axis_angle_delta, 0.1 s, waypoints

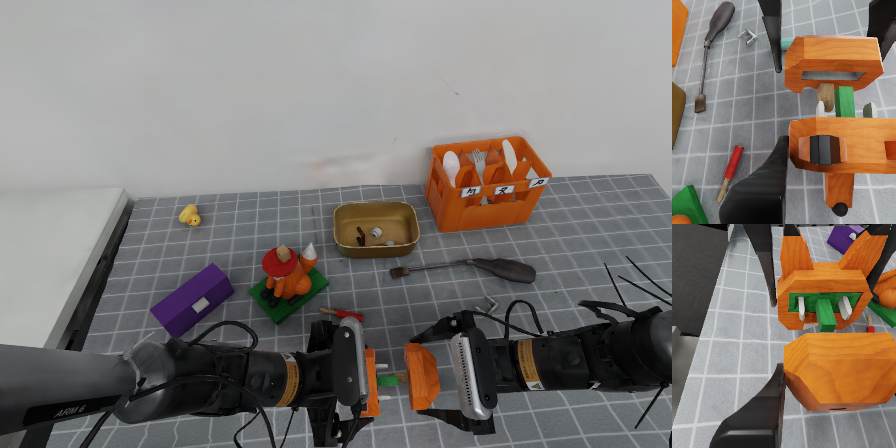R 193 -61 87, 13 78 -61, 97 2 23, 82. L 186 26 89, 19 -65 -73, -97 -3 -23, 82. Camera 11 42 616, 66 2 -75, -1 -100 -3

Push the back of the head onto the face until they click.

right position: -0.5 0.1 0.0; rotation: -0.56 0.05 -0.83 0.2; gripper: 4.0
left position: 0.2 -0.3 -0.3; rotation: 0.98 -0.19 -0.08 1.0; gripper: 4.1
